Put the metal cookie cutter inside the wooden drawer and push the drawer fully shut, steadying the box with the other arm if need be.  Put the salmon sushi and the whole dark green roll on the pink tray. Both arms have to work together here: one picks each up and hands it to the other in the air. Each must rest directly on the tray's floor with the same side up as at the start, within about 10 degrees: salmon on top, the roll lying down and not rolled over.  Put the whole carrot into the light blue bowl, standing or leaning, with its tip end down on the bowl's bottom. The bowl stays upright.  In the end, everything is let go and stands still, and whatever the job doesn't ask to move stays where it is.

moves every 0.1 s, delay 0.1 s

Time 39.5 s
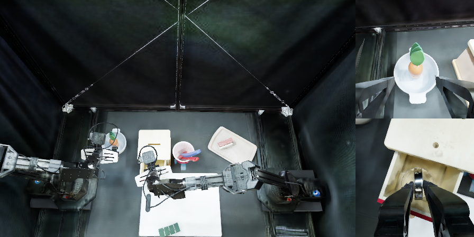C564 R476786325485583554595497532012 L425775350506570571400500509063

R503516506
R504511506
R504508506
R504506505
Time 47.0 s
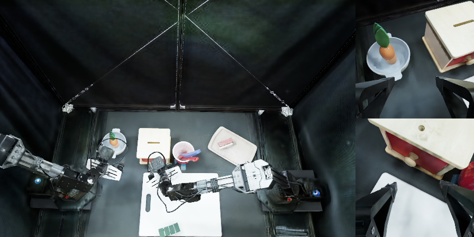C564 R485787325473575560585490551063 L438778332528572563409501540063

R517487472495478496500 L518507464499514500500
R517487473494478497500 L520506463499514500500
R517488474494479497500 L521505462499514499500
R518489475494479498500 L521505462499513499500
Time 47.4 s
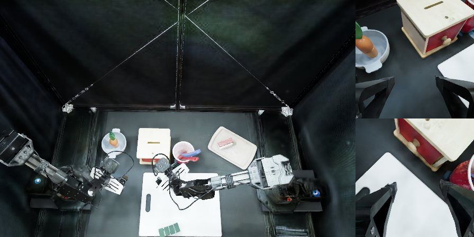C564 R493781318462580546566489574063 L445781318539573556418501557063

R519489477494479499500 L521504462499513498500
R520490478494479500500 L521504462499512498500
R520490478494480501500 L520504462499512498500
R520491479494480501500 L521504462499512498500
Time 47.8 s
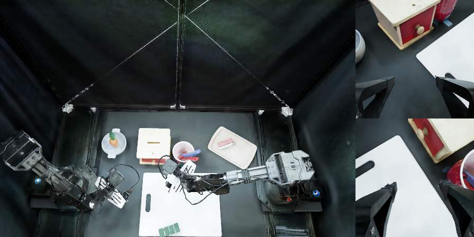C564 R501775314453583531546493589063 L452784305548573549427502569063

R519492479494480502500 L521504462500512498500
R519493480494480503500 L521505462500512498500
R519493479494480504500 L521505462500511498500
R518494480495481504500 L522505462500511498500
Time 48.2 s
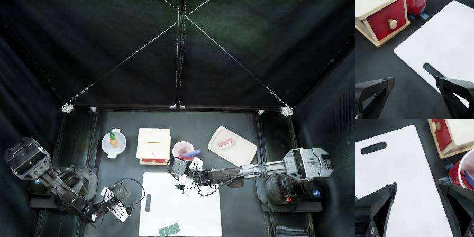C564 R508771310445582516525497597063 L458786295554572543436502577063

R517494480495481505500 L521505462500511498500
R517496480495482505500 L522505462500510498500
R516496481495483506500 L522505462500510498500
R514497482495483506500 L523505463500510498500
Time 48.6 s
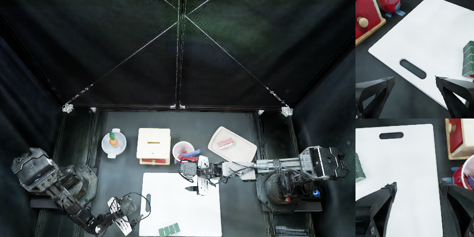C564 R516766306437578499497499600063 L467790281561571537448501585063

R513498484495484506500 L523505464500511497500
R513499485496484506500 L524505465500511497500
R512501485496485506500 L524505467501510498500
R507503487496490503500 L517502476500507498500
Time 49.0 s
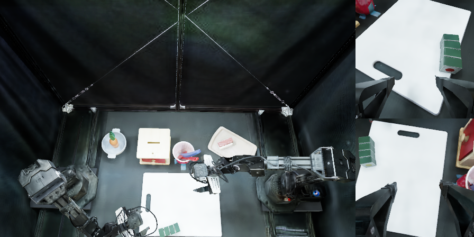C564 R522764304432572485476498597063 L475793270566569531458500591063

R505504488496493502500 L515501480500506498500
R504504488497492502500 L514500482500506498500
R504505489497492502500 L514500483500505498500
R503506490497493501500 L512499485500505499500
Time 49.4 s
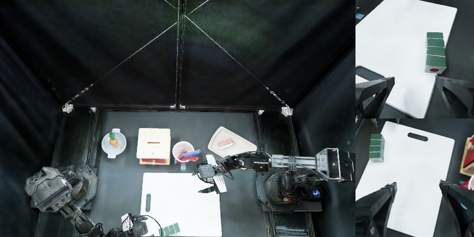C564 R524762302430569479468496595063 L479795265568568528463499593063

R501506491497495500500 L509498489499503499500
R501507491497496499500 L508496491499503499500
R500507491497496499500 L508496492500503498500
R501507491497496499500 L508496492
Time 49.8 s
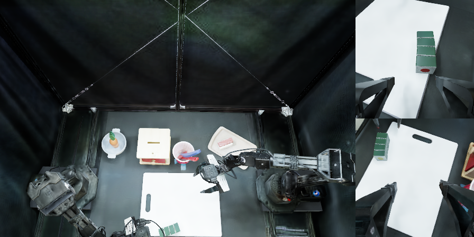C564 R526762302430567475463496593063 L481796262569568525467498594063

R500507491497496499500 L508496493499502498500
R500507492497496500500 L508496492
R499507492497497499500 L507495494499502499500
R499507493497498498500 L505494496
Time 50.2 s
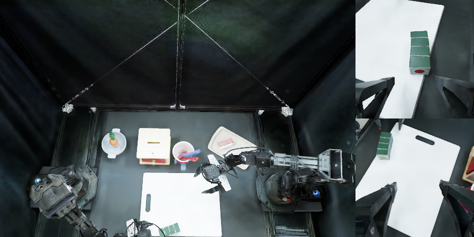C564 R527762301430566472459495591063 L483798260570568524470498595063

R498508492497499498500 L504494498
R497508493498499498500 L503493499
R497508493498499498500 L504493500
R497508493498499498500 L503493499
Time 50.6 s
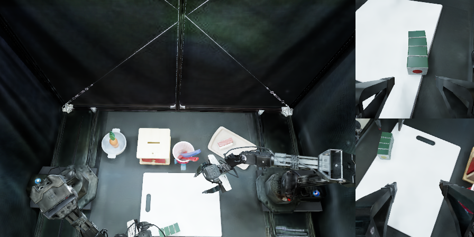C564 R527762301430565472459495591063 L483798260570568524470497595063

R497507494498499498500 L502494500
R499505494 L502494499
R499503496 L502495500
R499502497 L501496499
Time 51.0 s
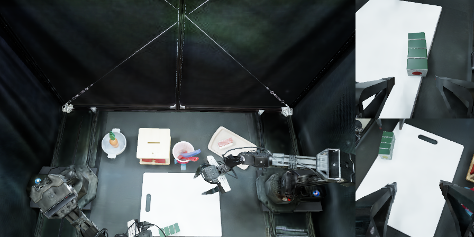C564 R526763300431566471459497591063 L484796260570567523470498595063

R500501499
hold
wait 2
L504504501
L509508502
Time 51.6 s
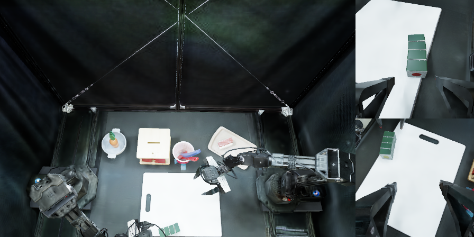C564 R526764299431566470458498591063 L485796259571567523470499596063

L515515505
L518521507
L518521507
L515519506
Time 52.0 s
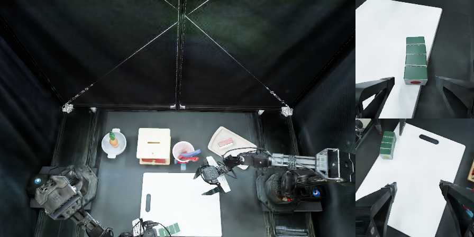C564 R526764299431566470458497591063 L490800261571567523470499595063

L510515504
L506511502
L503508501500500500460
L501507501500500501460
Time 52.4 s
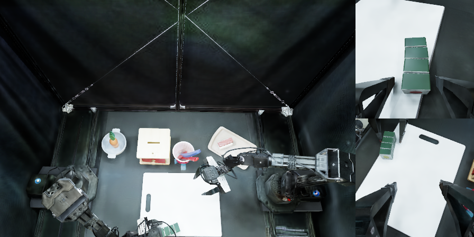C564 R526764299431566470458497591063 L493803262571567522471500596043

L500506502501500501473
L499505502501499501487
L499505502501499501487
L499505502501500501487
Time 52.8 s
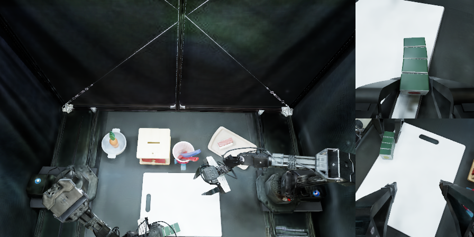C564 R526764299431566470458497591063 L493803262571567523470500595036

L499496502
L498487501
L499479501
L500473501
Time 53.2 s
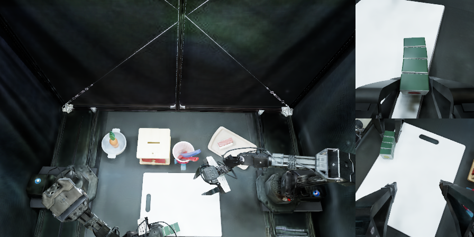C564 R526764299431566470458497591063 L493801262570568523471497596036

L501479500
L501487499
L502493499
L501494498
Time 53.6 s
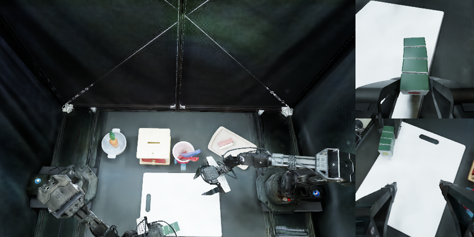C564 R526764299431566470458497591063 L493797262570568523470498595036

L501495499
L501497499
hold
hold
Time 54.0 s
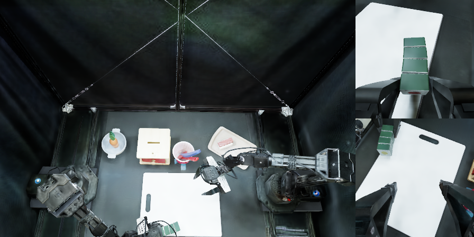C564 R526764299431566470458497591063 L493796262570567523470499595036

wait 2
L503494508500499500490
L506489515500498500490
L512481526499496500490
L514480534499495500490
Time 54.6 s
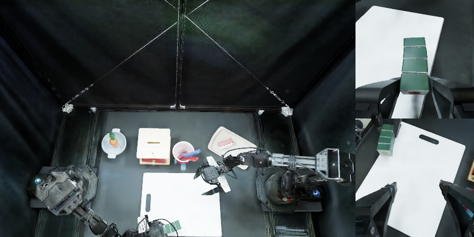C564 R526764299431566470458497591063 L496791268570567525468498595036

L515480537499495500490
L515481536500495500490
L510488524500497500490
L510486522499497500490
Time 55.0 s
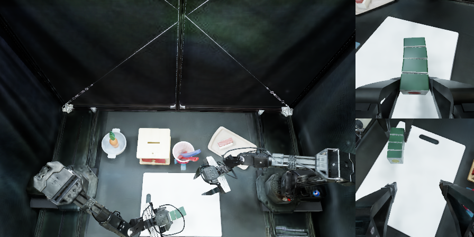C564 R526764299431566470458497591063 L500785279568567528463498593036

L511484525499498500490
L510487521
L513483526499496499490
L514479527500497500490
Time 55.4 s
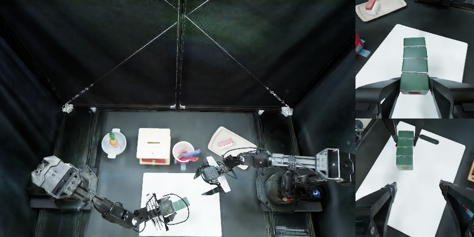C564 R526764299431566470458497591063 L504780287567568530461498592036

L515478527499497500490
L514479526499496499490
L508488514
L504494503
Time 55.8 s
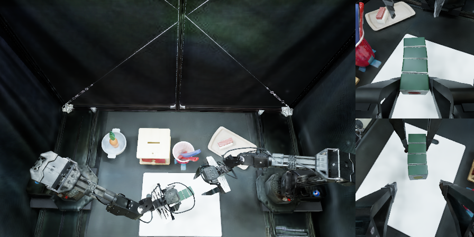C564 R526764299431566470458497591063 L507774295566568532457498590036

L502499499
L501499498
L501499498
L502500498
L502499498
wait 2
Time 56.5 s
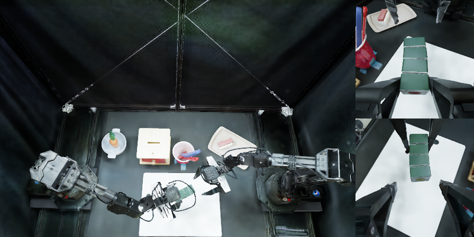C564 R526764299431566470458497591063 L508773295567567532457499590036

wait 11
R494505500
R487508499
R480516496
R474518493
R475517492
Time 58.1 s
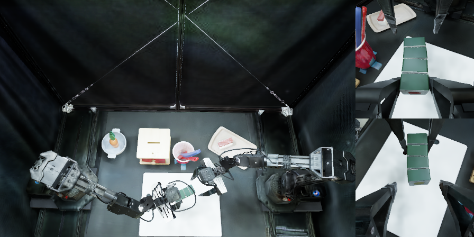C564 R521769298432567470458498591063 L508773295567567532457499590036

R476514492
R482509494
R486506495
R492501498500499501460
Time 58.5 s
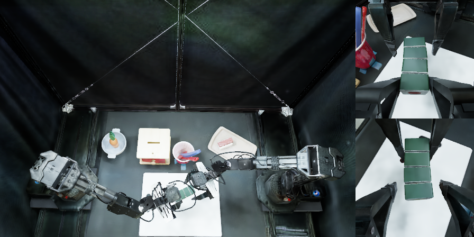C564 R516774296432567470458498591056 L508773295567567532457499590036

R495499499500499501460
R495497500500499501473
R496498500500500501486
R496498500500500501486
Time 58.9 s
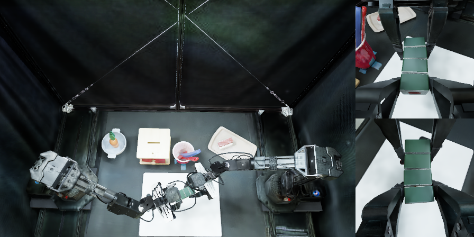C564 R516774296432567470458498591037 L508773295566567532457499590036

R496497500500500501486
R496497501 L500500501500500500517
R497497500 L500499501500500500517
R498498500 L500500502500500500512
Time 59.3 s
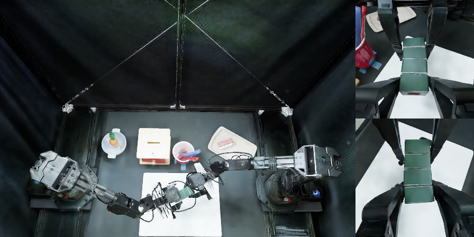C564 R515773296431566470458497591037 L508773295567567532458499591051

hold
hold
hold
hold
R506496502 L494495499500500500512
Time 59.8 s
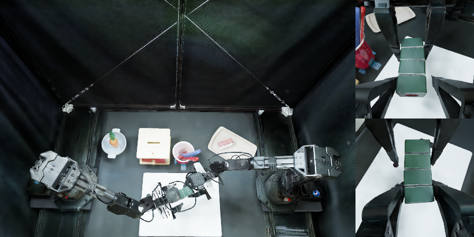C564 R515773296431566470458497591037 L508773295567567532458499591052

R511492504 L490490497500500500512
R522488509500501500490 L483484493500500500507
R531486513500503500490 L477481489
R537492519500504499490 L473480487
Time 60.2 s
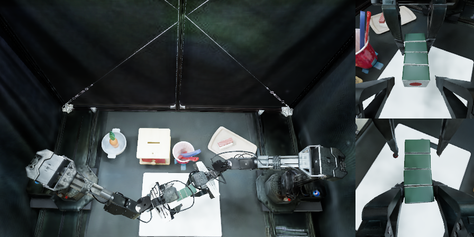C564 R521769298430565470458497591037 L504767293567567532457499591063

R538495520500505499490 L472481487
R539501522499505498490 L472481489
R538505522499504498490 L473481489
R537509524499503499490 L476485491
